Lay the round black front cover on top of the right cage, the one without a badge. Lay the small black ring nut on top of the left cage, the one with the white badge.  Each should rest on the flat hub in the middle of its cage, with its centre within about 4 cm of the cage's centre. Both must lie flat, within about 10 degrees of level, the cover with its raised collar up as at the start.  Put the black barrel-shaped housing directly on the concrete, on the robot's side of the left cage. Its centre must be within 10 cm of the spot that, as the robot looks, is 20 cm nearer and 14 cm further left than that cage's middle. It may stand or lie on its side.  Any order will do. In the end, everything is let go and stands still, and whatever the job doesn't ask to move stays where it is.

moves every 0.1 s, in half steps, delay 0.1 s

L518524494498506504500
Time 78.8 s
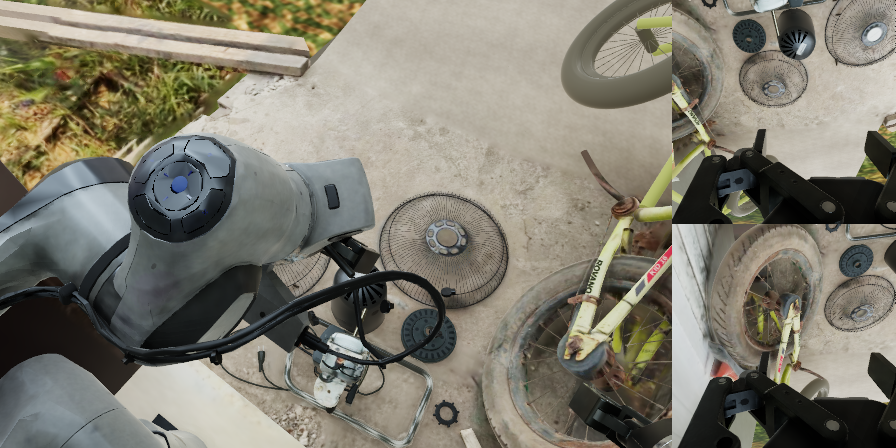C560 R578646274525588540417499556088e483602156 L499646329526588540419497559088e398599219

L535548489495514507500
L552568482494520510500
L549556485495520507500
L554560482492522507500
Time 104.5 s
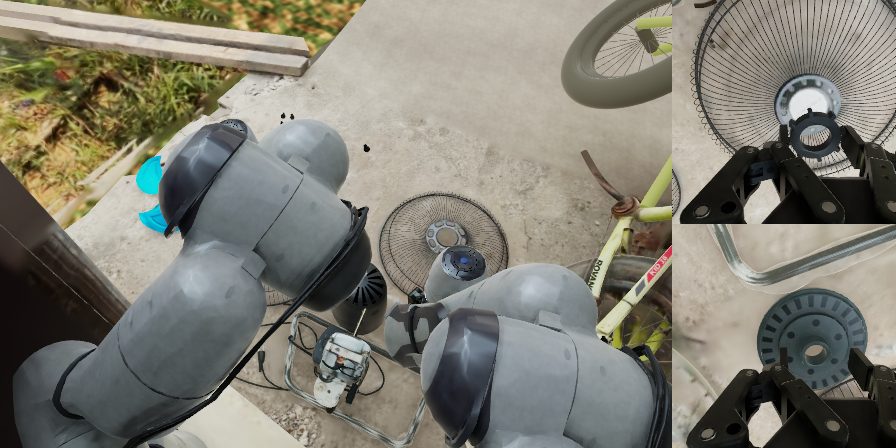C560 R551776342500600502432499573059e546619274 L459759397504599511411499546052e483612315

R504516502 L500542504
R504518502 L503534505
R504518502 L505532504
R504518502 L504530502
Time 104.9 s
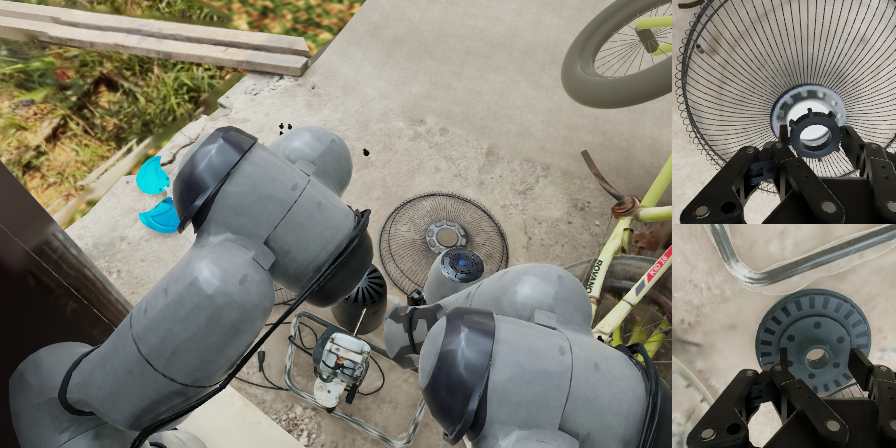C560 R551778342501600502432499573059e545620276 L458765397504599511411498546052e484618318

R504514502 L503528501
R504508502 L504526502
R504504502 L504524502
L504524502
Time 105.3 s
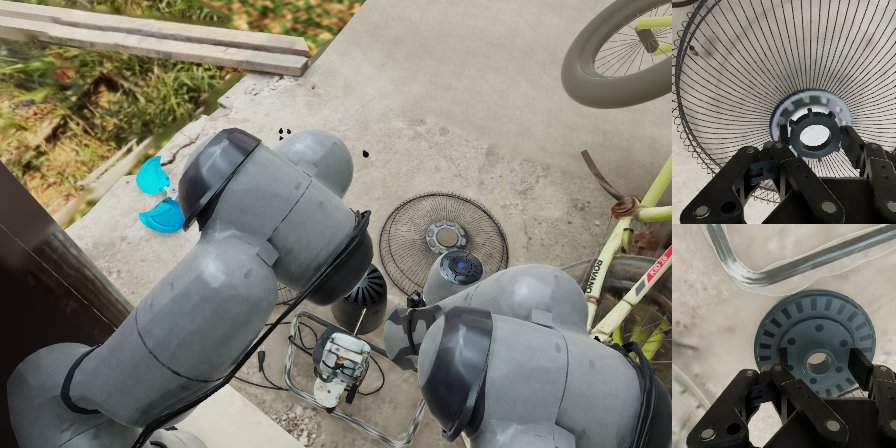C560 R551780342501600502432499573059e546622276 L458769397504599511411499546052e485620320

L504520502
L504514502
L504508502
R500500500498500501460 L505506501501498497536
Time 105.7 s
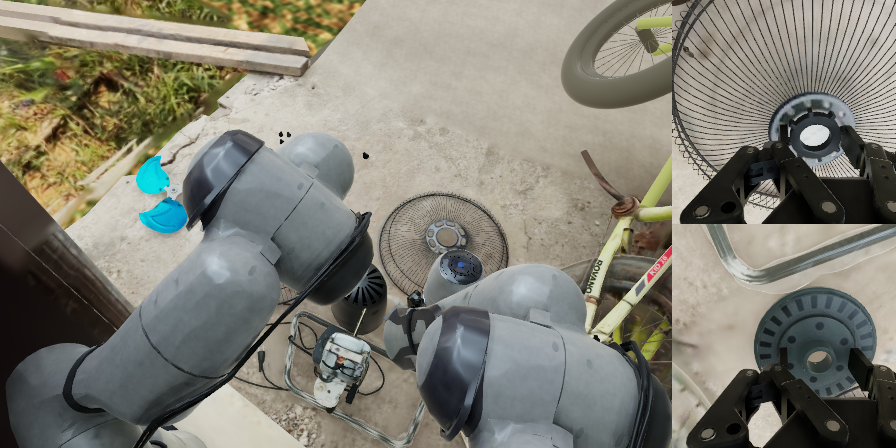C560 R551780342501600502432500573059e545622277 L458771398504599511411498546052e485622321

R499500498498500501460 L504506500501498497536
R499500498498500501460 L504504500501498497536
R499500498498500501460 L504504500501500497529
R499496491498500501471 L503502501501500497516
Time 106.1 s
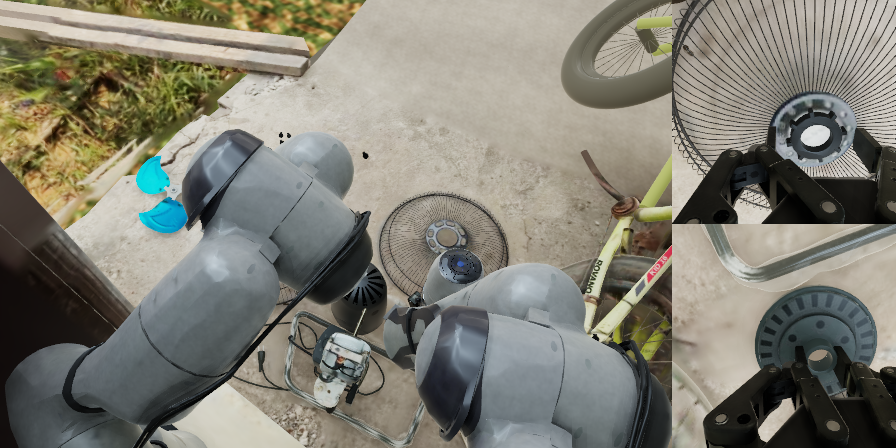C560 R551780343501600502432499573030e545622277 L458772398504599511411498546078e485622321

R499496491498500501471
R499496491498500501471
R499496491
R499496491
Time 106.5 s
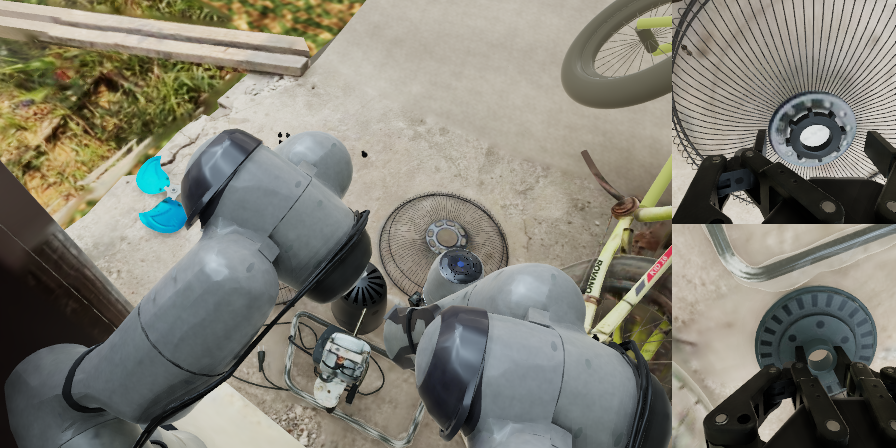C560 R551780343501600502432499573030e545622277 L458772398504599512411498546088e484622321

R499496491
R499496491
R499496491 L502496499
R499496491 L502496499
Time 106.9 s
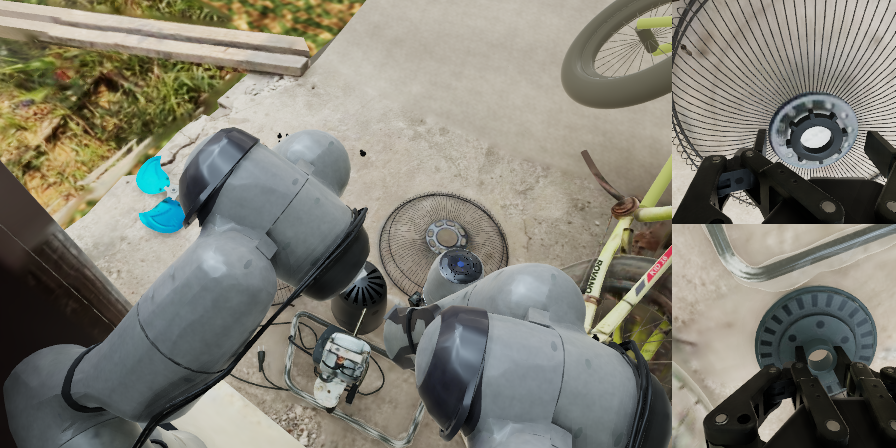C560 R551780343501600502432499573030e545622277 L458773398505599512411499546088e484622322

R499496491 L503496498
R499496491 L503496498
R499496491 L503494498
R499496494 L503494498
R497496495 L503494498
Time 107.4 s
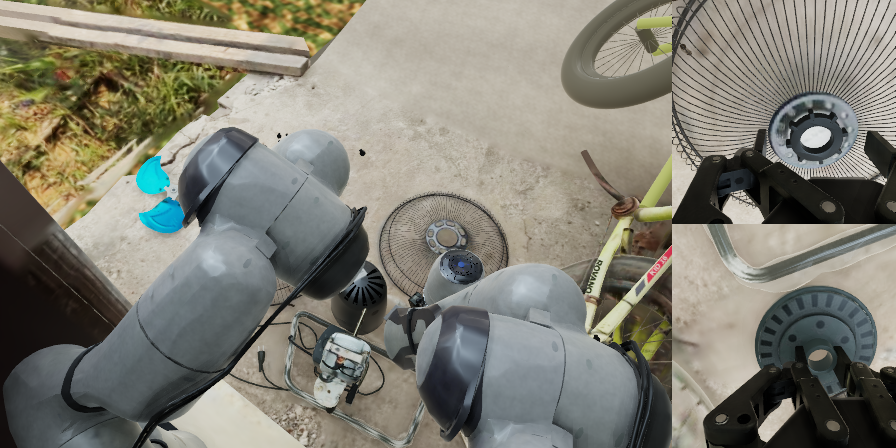C560 R552780342501600502432500573030e545622276 L458773398505599512411499546088e483622322

R497496499 L503494498
R497496502 L503494498
R497496502 L503494498
R498496504 L502494496
R498496504 L501496497
R498496504 L501496497
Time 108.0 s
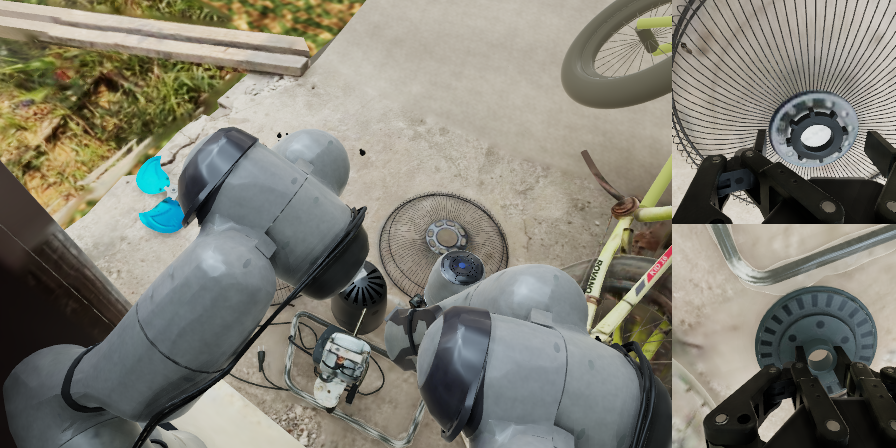C560 R552780342501600501432500574030e545621276 L459772398505599512411499546088e483622322

R498496504 L500498496
R498496504 L500498496
R498496504 L500498496
R495462499 L500470496
R494428494 L500440496
R495396491 L499414494
R496376486 L497396488
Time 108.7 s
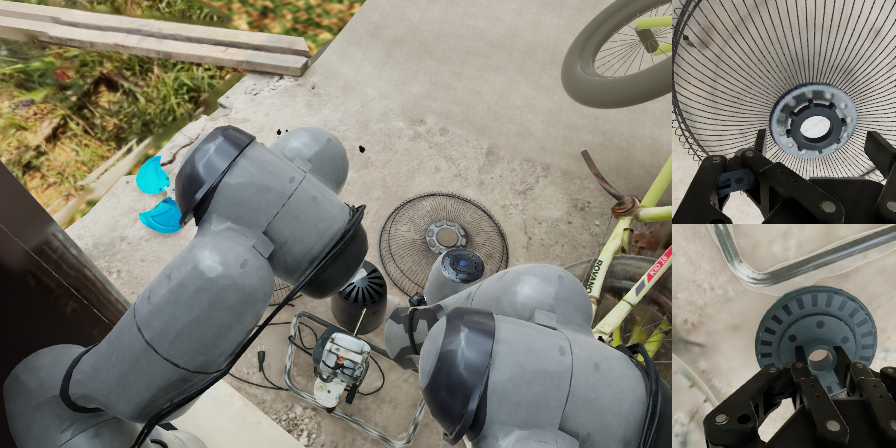C560 R551776341501600501432500573030e545618274 L459769400506599513411499546088e483620321

R502370499 L499392478494498501500
R504374514 L500392472491498501500
R510410545 L500424468491498501500
R513446574 L498456469492498502500
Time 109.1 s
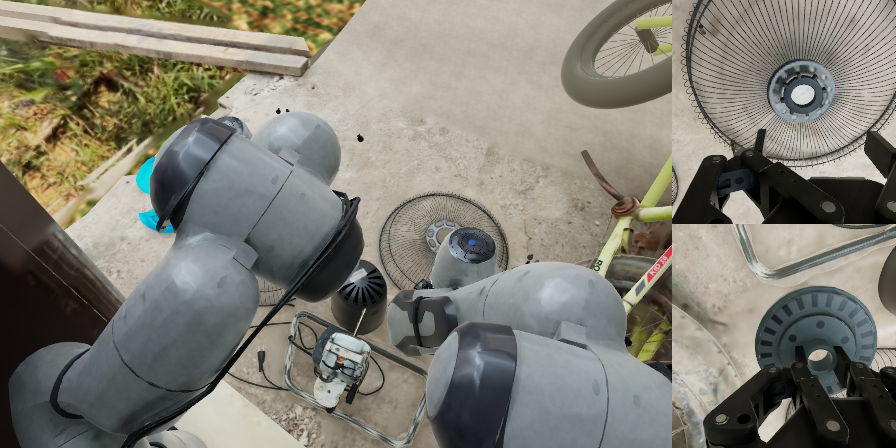C560 R552756342502600501431501573030e544606267 L459753401507599515412499547088e481610315

R515478593 L496482470492496502500
R519502612503504505490 L495498475491496505500
R520514622503504505490 L493500481492498507500
R521524631503502505490 L495498484494498506500
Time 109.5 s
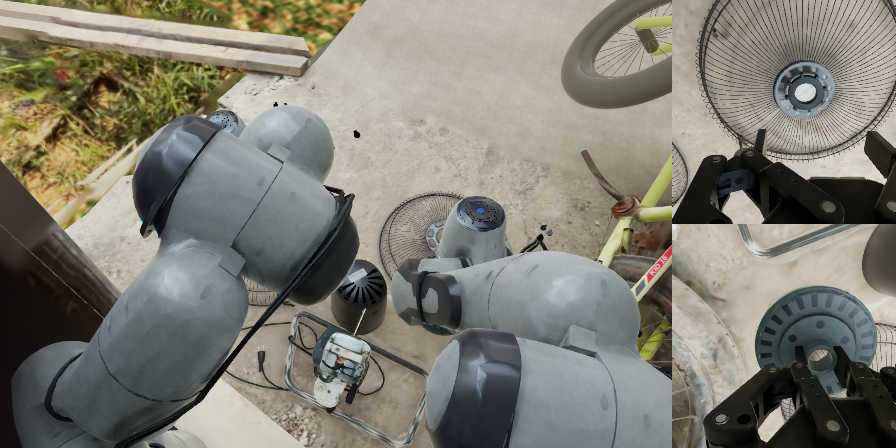C560 R555750350503600500431502573030e544605266 L459751400508599514412500547088e479607313

R520530634501502506490 L496498486494498506500
R516530636503502505490 L495498487494498506500
R515530637503502505490 L495498487494498506500
R515532637505494504490 L495498487494498506500
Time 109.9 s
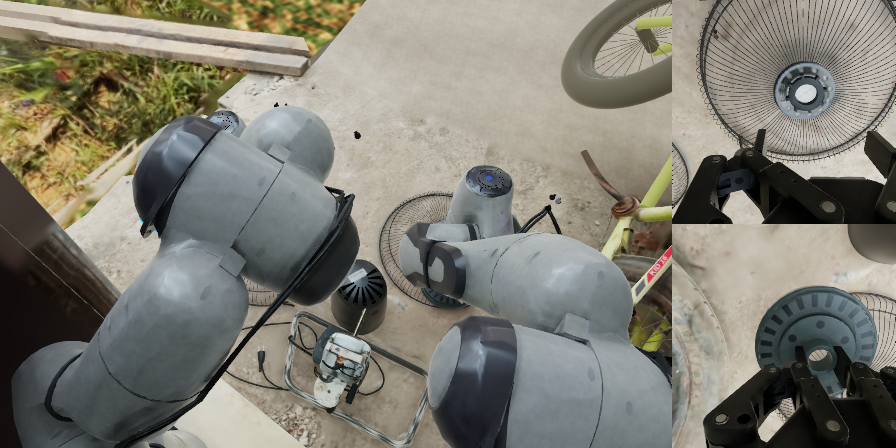C560 R560750364503600500431502573030e546613271 L459751399508599514412500547088e480607313

R514532635504486502490 L495498487494498506500
R510532612504484502490 L495498487494498506500
R506532603506478503490 L496498489496496505500
R503532593506474503490 L498498492
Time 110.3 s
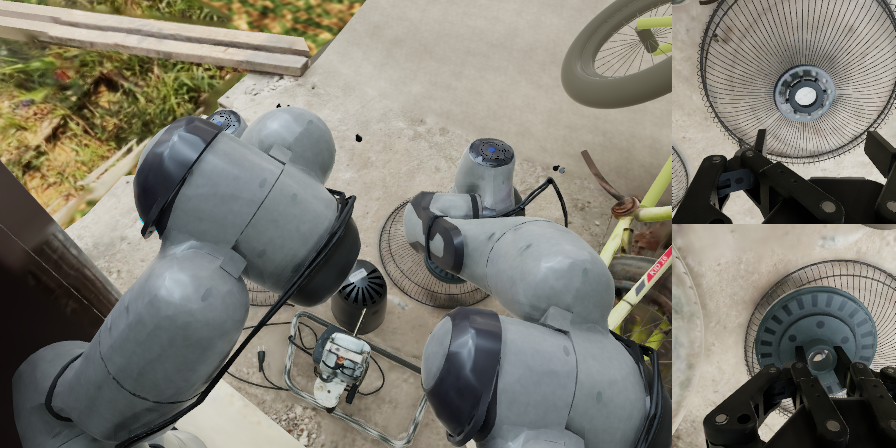C560 R563751377503600501427502568030e546623276 L459751399506599512412500547088e480606313

R503530586505472501490 L498500497
R501526569505480501490
R499526563504482500490
R498526557504484500490 L496500500
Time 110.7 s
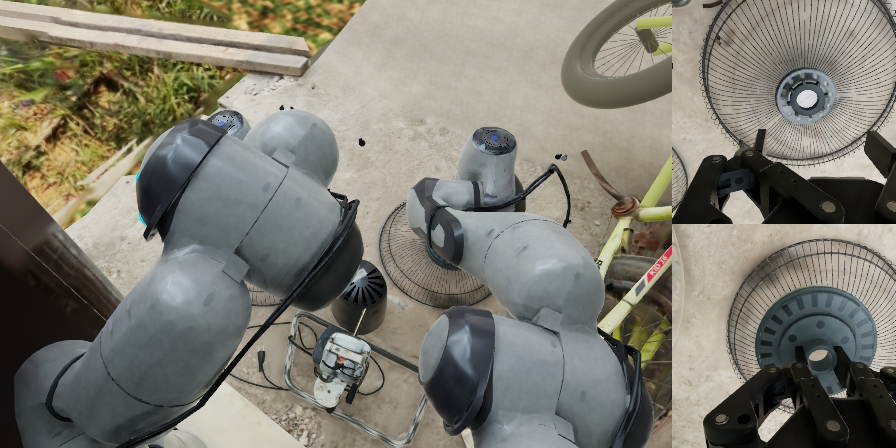C560 R564753385502600503419500558030e547630279 L459751398505599512411499546088e481606312

R498526552504484500490
R498524552504486500490
R499524549506486499490
R498524548506488499490
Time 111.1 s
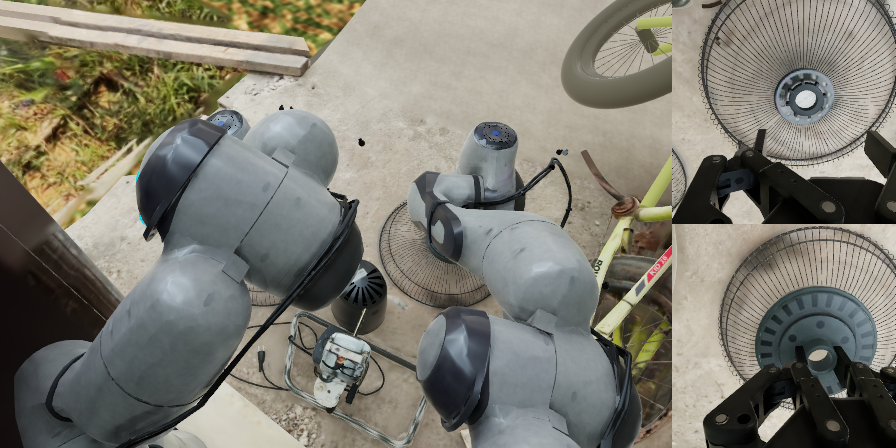C560 R565753389502600504414500552030e547634280 L459751398505599512411499546088e480606312

R498526545503488498490
R496524541503490498490
R495524535503492498490
R493522532503496498490
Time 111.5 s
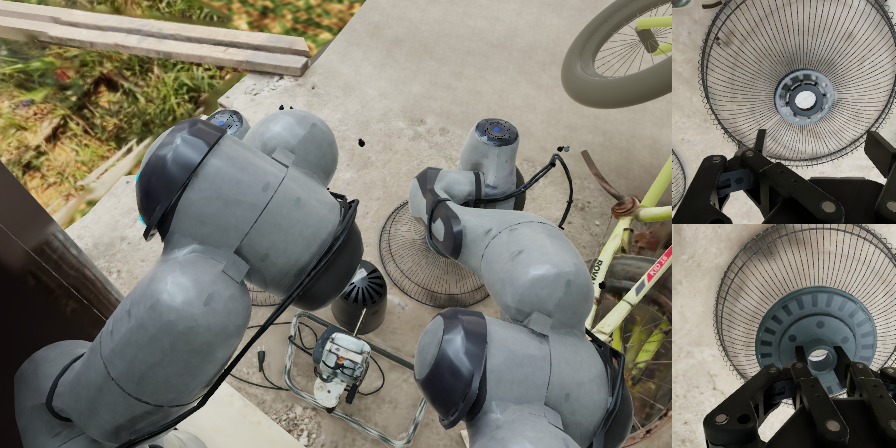C560 R566753392502600505412499547030e547637281 L459751398505599512411499545088e480606312

R494522526
R493520525
R492520523
R492520523
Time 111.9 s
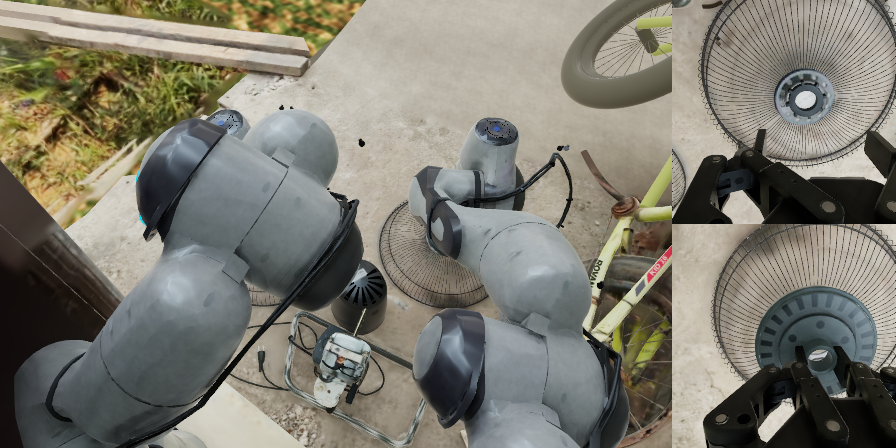C560 R566754393502600505412499547030e546639282 L459751398505599512411499545088e480606312

R492520523
R494520522
R494520522
R494520522
R493520520
R493520520
R494518522
R499512522
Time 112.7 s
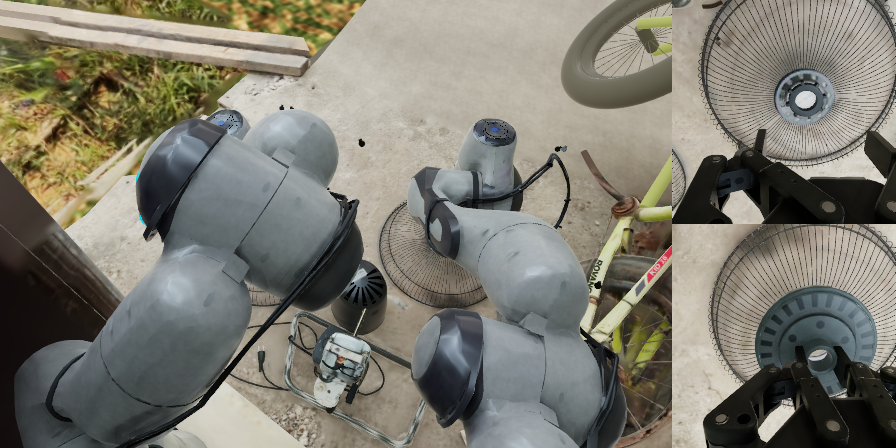C560 R565755393501600504411499546030e546640282 L459751398505599512411499545088e480606312

R501508522
R501506522
R500506521
R500506521
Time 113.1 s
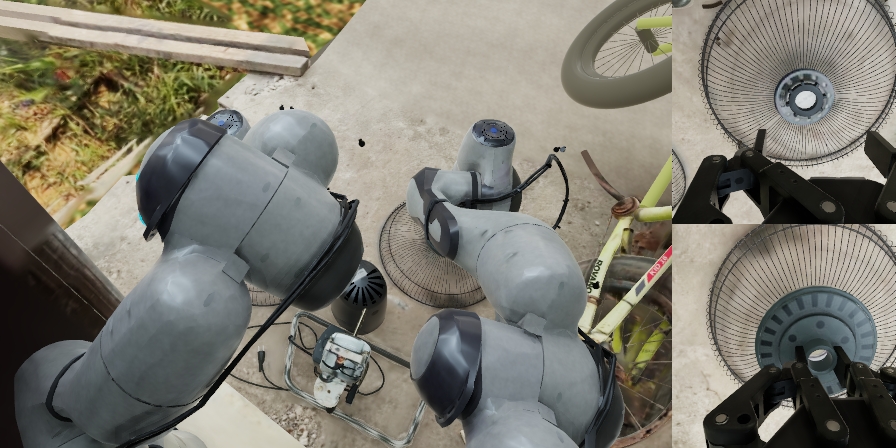C560 R565755393501600505411499546030e546640282 L459751398505599512411499545088e481606312

R499506519
R501506518
R501508518
R501508518
R501508518
R501506518
R501506518
R501506518
R502506515
R501506513
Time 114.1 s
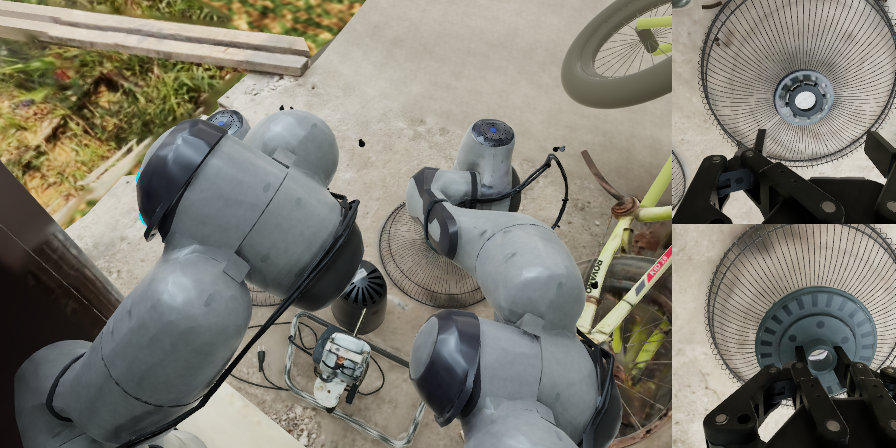C560 R565756394502600505411499546030e546641282 L459751398505599512411499545088e481606312

R501504513
R501504513
R501504513
R503504512
R502504511
R502504511
R502504511
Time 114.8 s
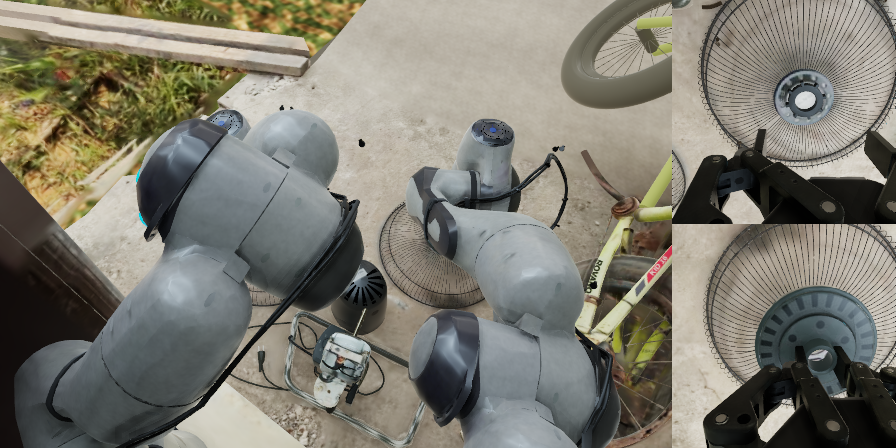C560 R565756395502600505411499546030e546642282 L459751398505599512411499545088e481606312

R502504508
R502502508
R502502508
R502502508
R501502506
R502516508
R502528511
R503534512
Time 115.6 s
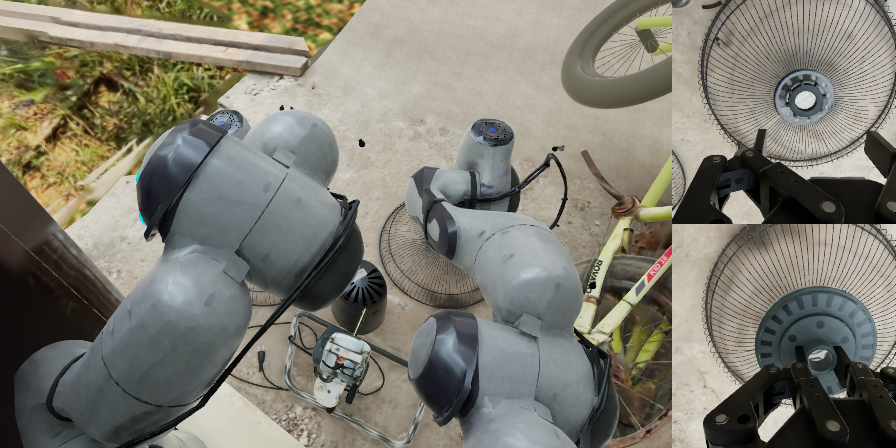C560 R565757395501600505411499546030e546643283 L459751398505599512411499545088e481606312

R504536514
R505532513
R505526513
R507522512
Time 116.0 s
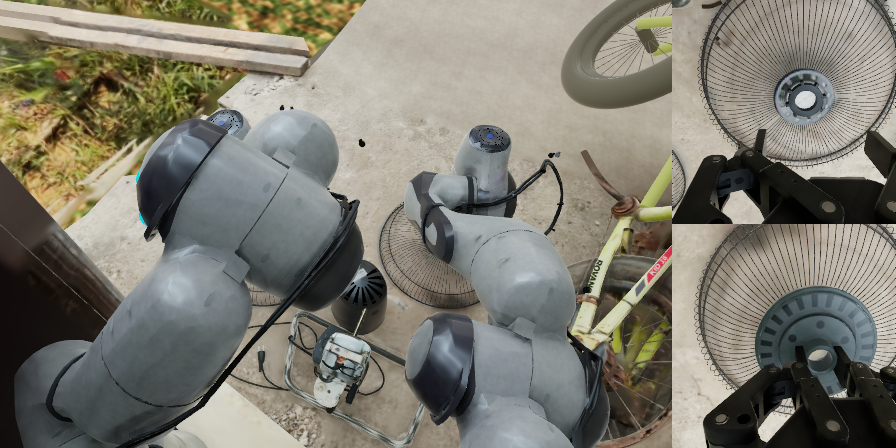C560 R564761395501600505411498546030e545647283 L459751398505599512411499545088e481606312

R506520510
R506520510
R505516509
R503512510
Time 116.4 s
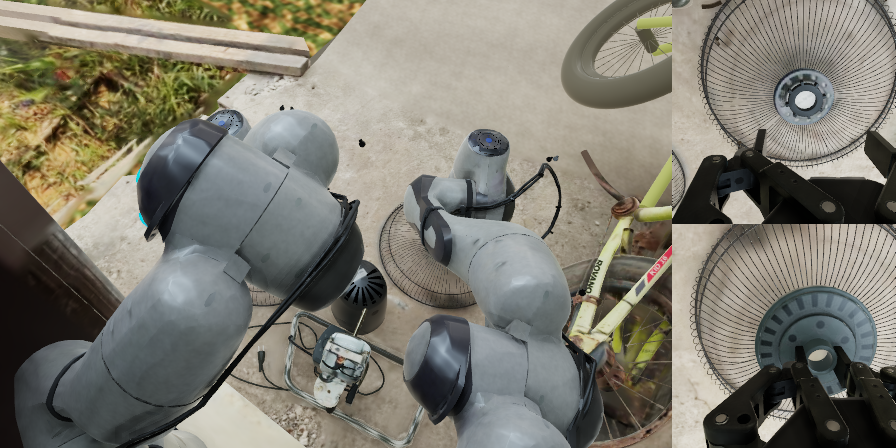C560 R565764395501600505411498546030e545649284 L459751398505599512411499545088e481607312

R503508510
R504508507502498496533
R504508507502498496533
R504508507502498496533
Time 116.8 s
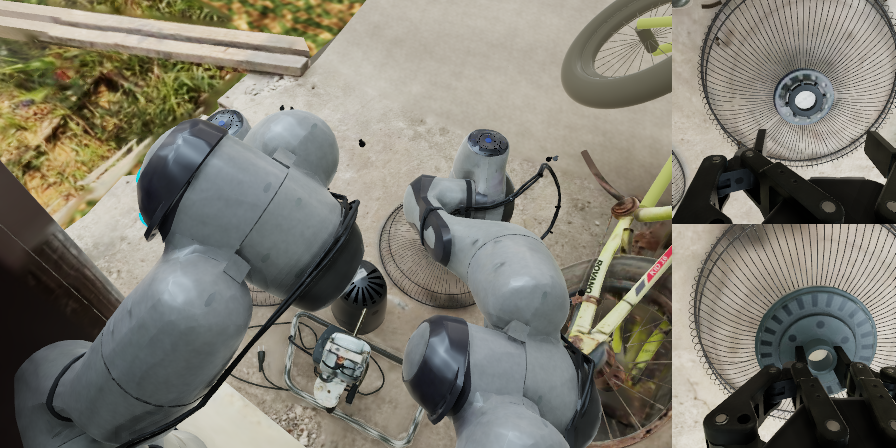C560 R565764396501600505411499546034e545650284 L459751398505599512411499545088e481607312

R504508507502500496524
R504508507502500496511
R503506510
R503506510
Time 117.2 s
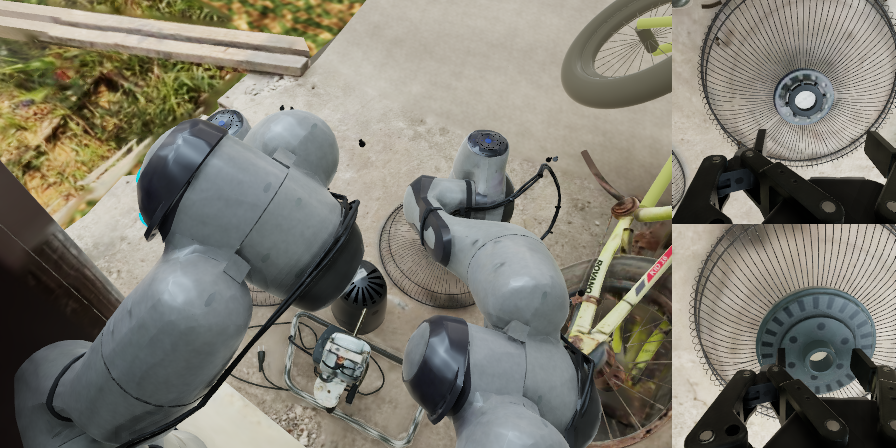C560 R565764396501600505411499546062e545650284 L459751398505599512411499545088e481607312

R503506510
R502506508
R504506507
R502506508
R502504508
R502504508
R504504507
R504504507
R504504507
R501502506
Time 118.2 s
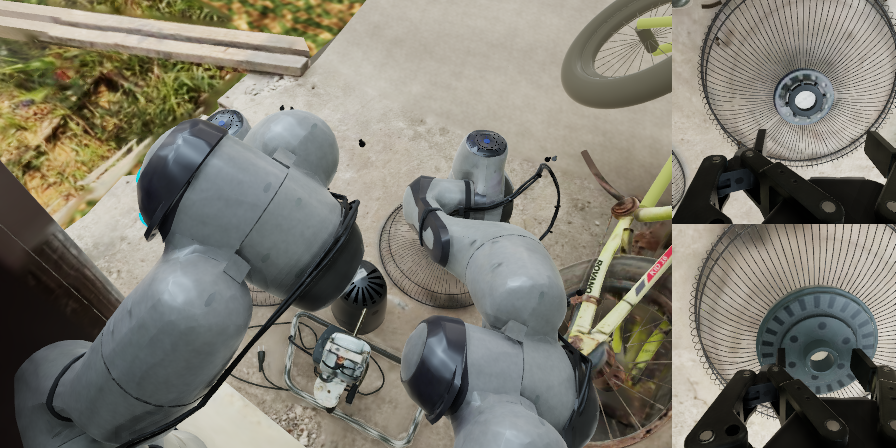C560 R565765396502600505411499546062e545650284 L459751398505599512411499545088e481607312

R500502507
R500502507
R501502506
R501502506
R501502506
R501502506
R500502504
R500502504
R500502504
R500502504
R499472503
R497444499
R497414495
R496422489
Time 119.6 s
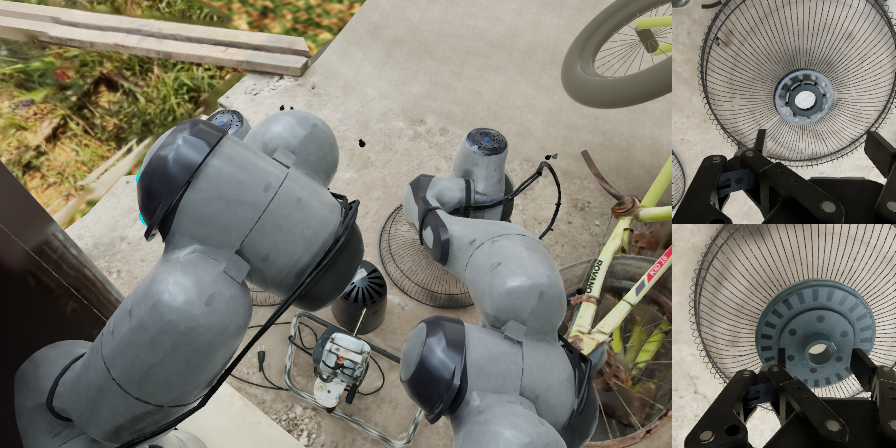C560 R566761398503600507411499545062e544649284 L459751398505599512411499545088e481607312

R485430467492512507500 L509500492493486500500
R476446447485524513500 L518500483486472499500
R471462434482536520500 L524500477479462500500
R463472429480544525500 L527500475479458503500
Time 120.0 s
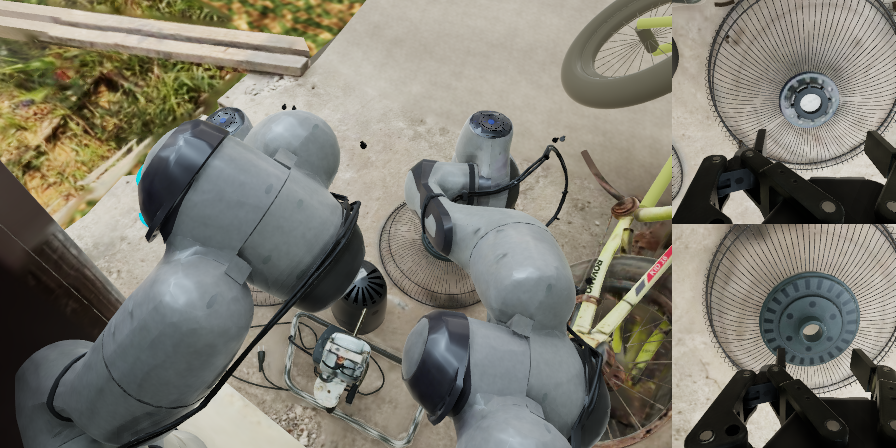C560 R565753397503600505413500550062e544643283 L460751396505600508407502537088e481607311

R461480425479548528506 L526502473479456503500
R458484423480550530506 L525502472478456506500
R453486423480550530508 L523504473477456504500
R450484422480550530500 L522502474477456504500
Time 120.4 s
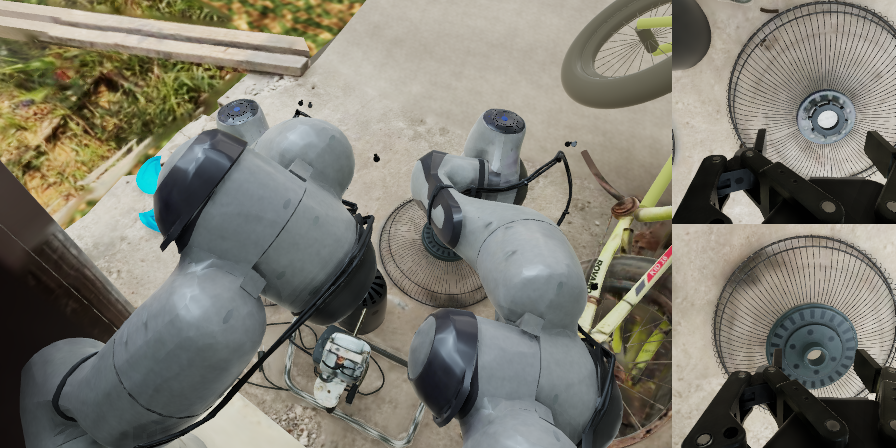C560 R563752390493600497426497568068e546639282 L465750392505600497401505514088e484608309

R449482421479550531500 L523502475477456504500
R448480419479550531500 L522502474477456504500
R448478419479550531500 L524502474477456504500
R449478421479550528500 L524502474479456503500
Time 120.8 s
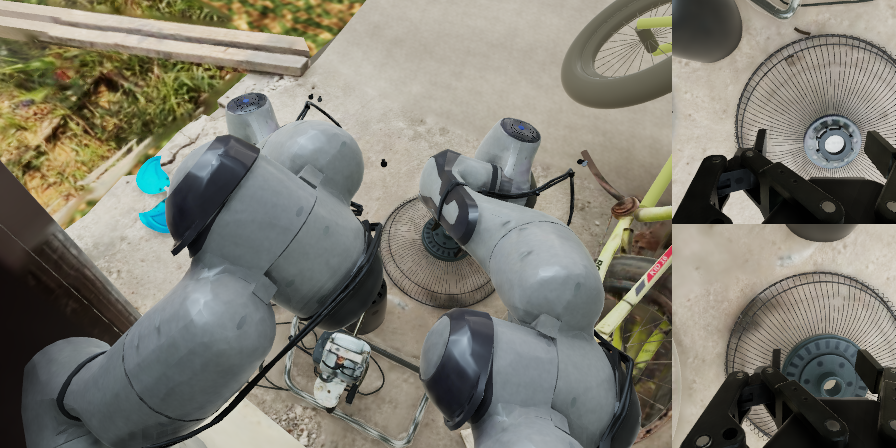C560 R558753382480598492445496583070e548636280 L470751388507599486401505489088e486610309

R449476421479550528506 L524500474478456506500
R448476419479550528506 L523500473477456504500
R448474419479550528508 L523500473477454504500
R448474419479552528500 L524500474477454504500
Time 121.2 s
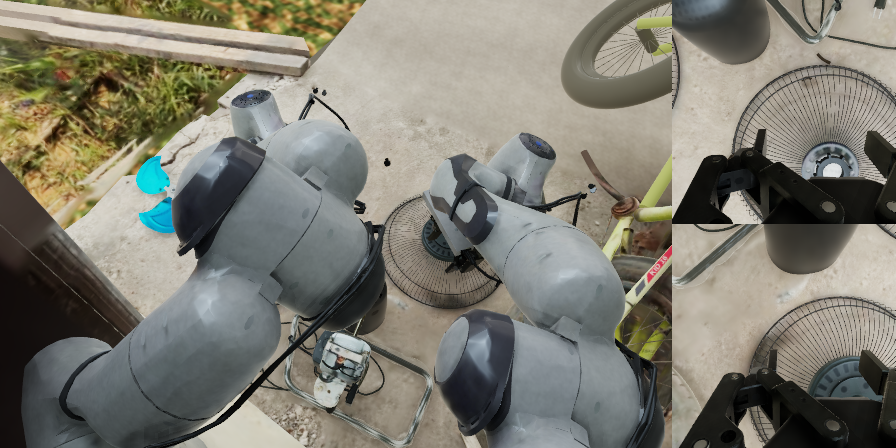C560 R554753374467594490466498594076e551632278 L474751384511597477406502465088e487611309

R449474421479552528500 L524502474479454503500
R450474422479552528500 L528502477478454501500
R451474424481552527500 L528502477478454499500
R451476427481552527500 L530504480478452499500
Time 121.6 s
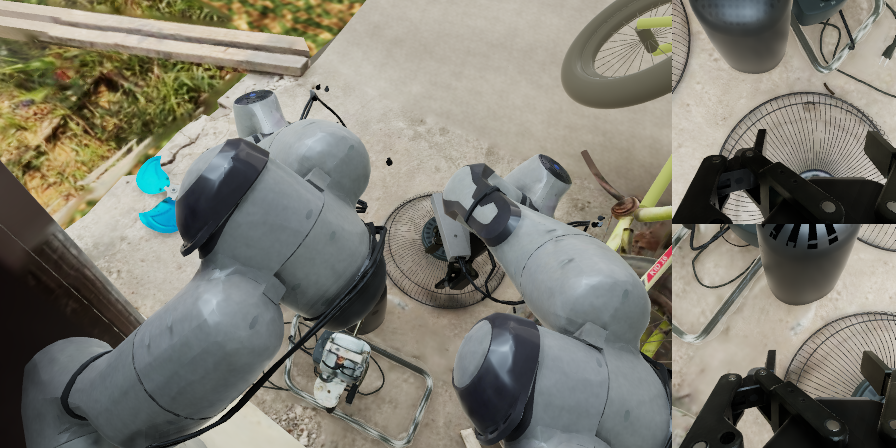C560 R549753365454588490488505599079e554627274 L478750379514594468418494444088e487612310

R451476427483552526506 L532504484479452496500
R452476426482552524506 L535508484481450495500
R453476430482552524507 L536510486481450495500
R455476434482552524500 L538512485481450495500
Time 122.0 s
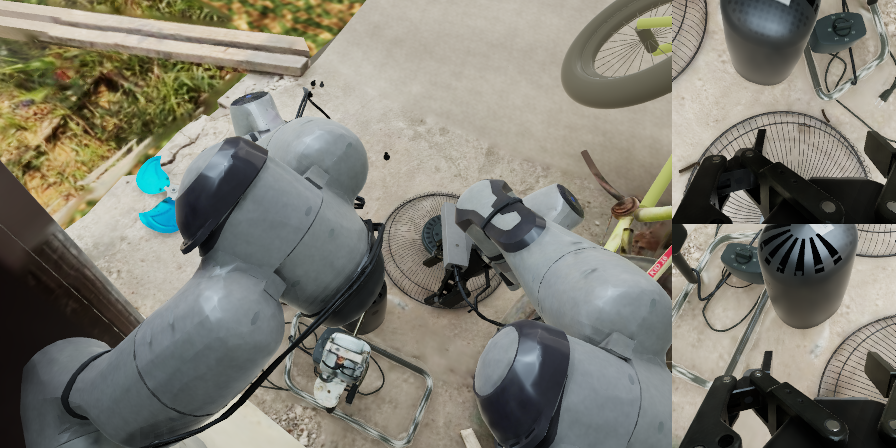C560 R544753356441580495512515598085e558623270 L482750375522590462436484425088e487613311

R454478441481554523500 L539512487480450493500
R457480446479554524500 L539512487480450493500
R454488457485542518500 L542518485484462493500
R455492466489528513500 L542522485492476493500
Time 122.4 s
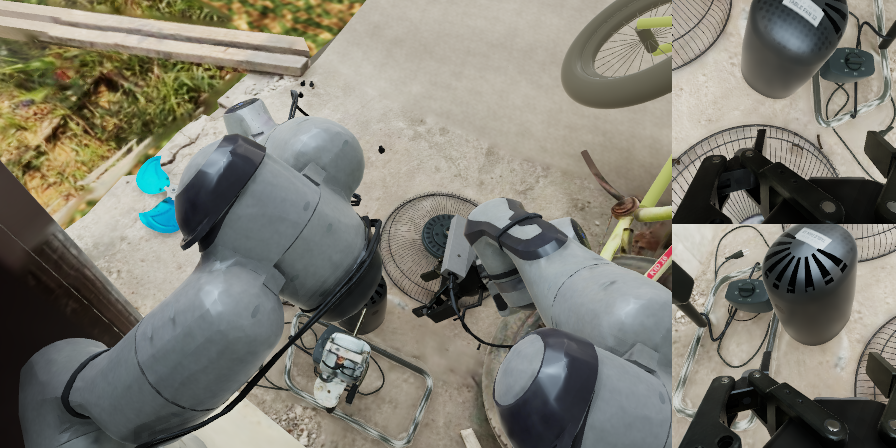C560 R540753351433574502530525592086e560620267 L486751372530586459452477415088e487614312

R458494476492520507500 L542524485496486493500
R459494482494514506500 L540522486499490494500
R464492486496514505500 L533520490501492495500
R470492488498512504500 L528516493502494496500
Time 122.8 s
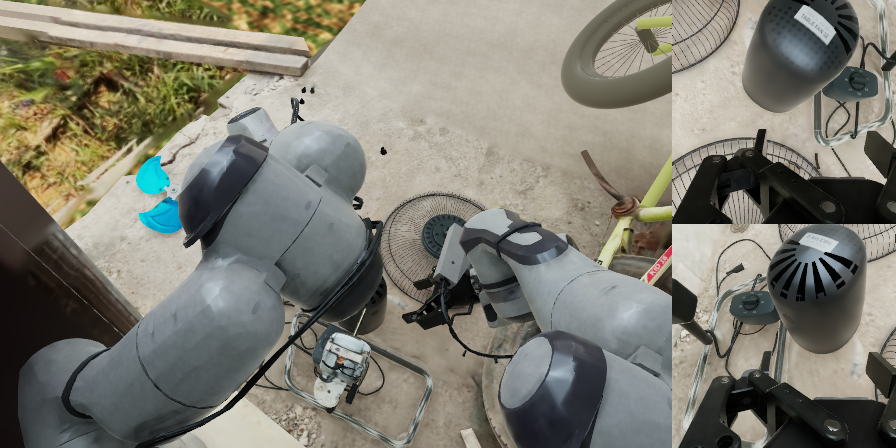C560 R535755349430572504535529589086e561620267 L491753369534584458458473413088e487615313

R472494488498512504500 L527516494502494496500
R474496487497512502500 L525516495503494498500
R472496488497510502500 L526518492503494498500
R475496489497510502500 L522516494505496497500
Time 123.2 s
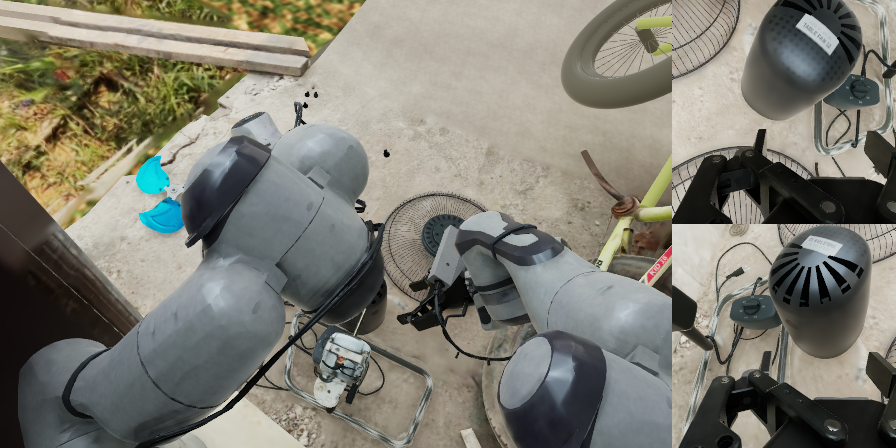C560 R533756348430572505536529589086e561620267 L493754368535583457459473413088e487615313

R478494490498510504500 L519514496505496497500
R483492491498510504500 L513512499505496497500
R486492492498510504500 L510510501505496497500
R486492492498510504500 L510508501505496497500
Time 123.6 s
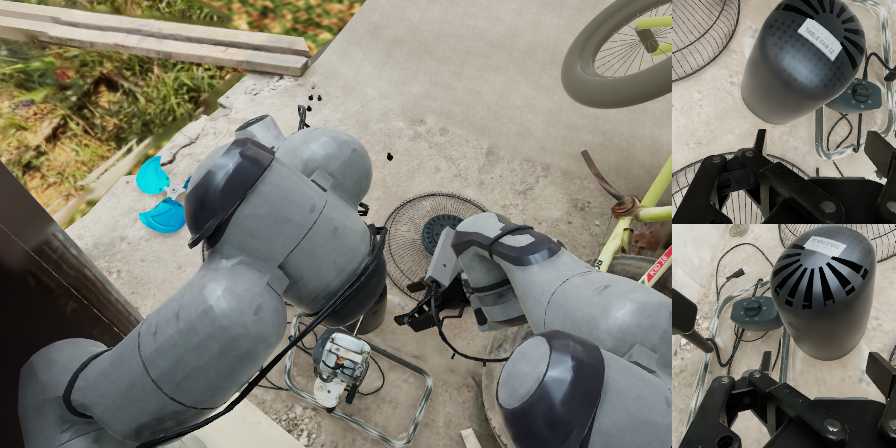C560 R532756348430571505537529588086e561620267 L494755367535583457459473413088e488616312

R486492492498510504500 L510508501505496497500
R486492492498508504500 L510508501505496497500
R486492492498508504500 L510508501505496497500
R486492492497508502500 L510508501505496497500
R486492492497508502500 L506508499
R486492492497508502500 L502504496
R488492491498508504500 L500502496
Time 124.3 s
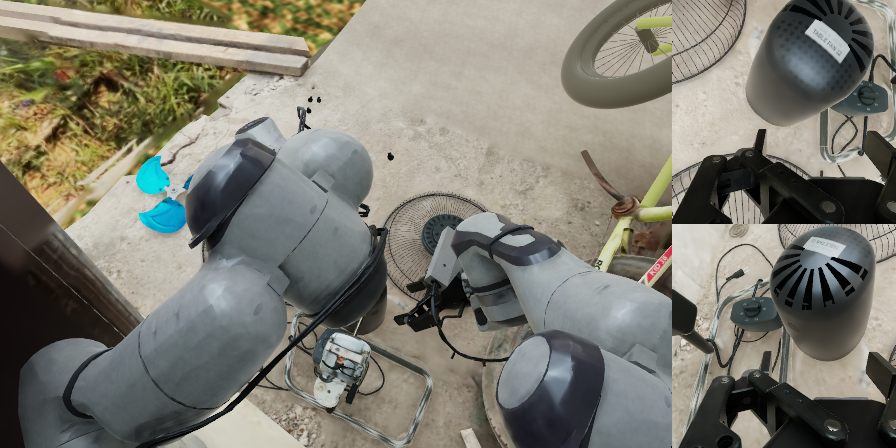C560 R532756348430571505537529588086e561620267 L495756368536584459460474412088e488616312

R488492491498508504500
R488492491498508501500
R491492492498506501500
R492490493498506501500
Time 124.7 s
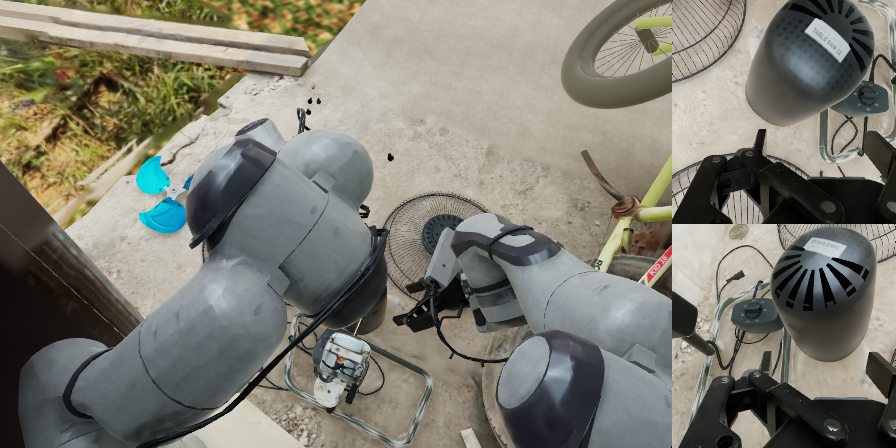C560 R531757348430571506537530588086e561620267 L495756368536584459461474412088e488616312

R492490493498506501500
R492490493498506501500
R492490493498506501500
R492490493499506503500
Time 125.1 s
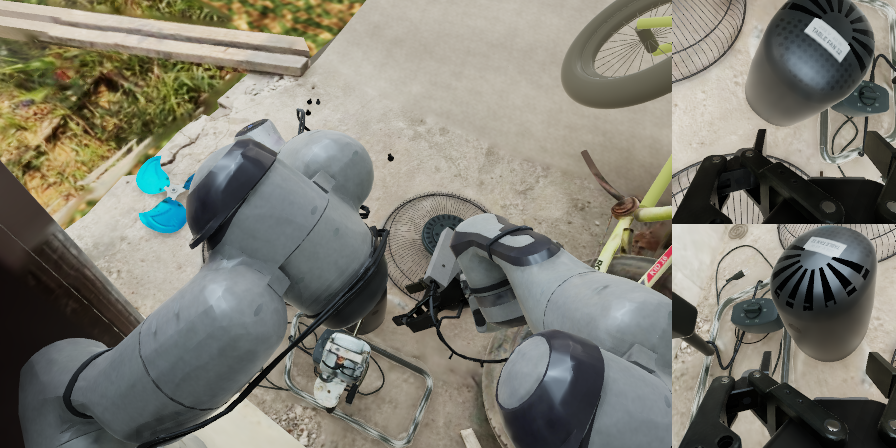C560 R531757348430571506538530588086e561620267 L495757368536584460460475412088e488616312

R492490493
R493490492
R496490493 L501496502
R496490493 L501496502
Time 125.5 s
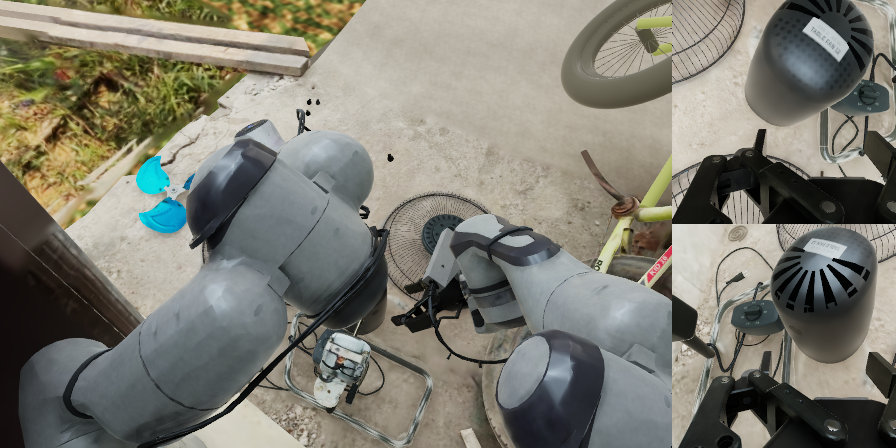C560 R531757348430571506538531587086e561620267 L495757367536584460460475412088e488616312

R496488493 L501496502
R499488494 L501496502
R500490496 L501496502
R502490496 L501496502
